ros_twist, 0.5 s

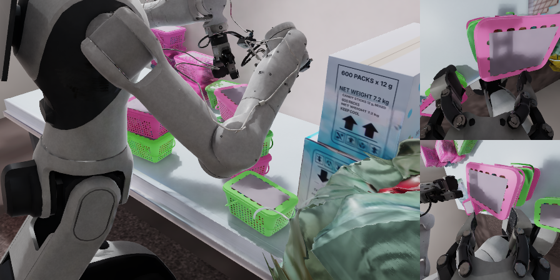R 443 -86 361, 21 69 -70, 5 -72 -69, 57. L 453 112 329, 10 -31 -95, -11 -95 30, 100. Camera -234 -1027 833, 42 77 -49, 88 -48 -1

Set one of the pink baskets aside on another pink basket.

right_twist: {linear: {x: 0.007, y: 0.013, z: -0.018}, angular: {x: 0.02, y: 0.03, z: 0.00}}
right_gripper: {position: 0.051}
left_twist: {linear: {x: 0.008, y: -0.033, z: 0.013}, angular: {x: -0.08, y: 0.18, z: 0.00}}
left_gripper: {position: 0.095}
